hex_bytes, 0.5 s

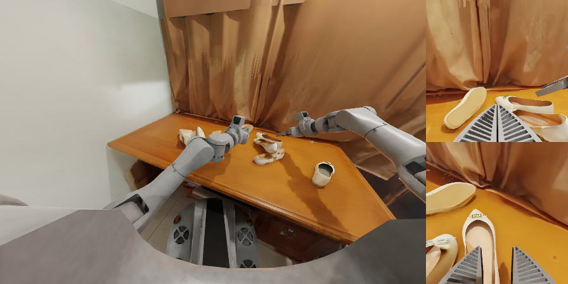R 485 396 723, -14 64 76, 98 -1 19, 43. L 203 307 609, 55 20 81, 83 0 -56, 0. Base. Camera 635, 2 55 84, 100 -3 0

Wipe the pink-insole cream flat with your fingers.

7CF7E1B4188F8B57AAA22800800800800800800FFF800800800
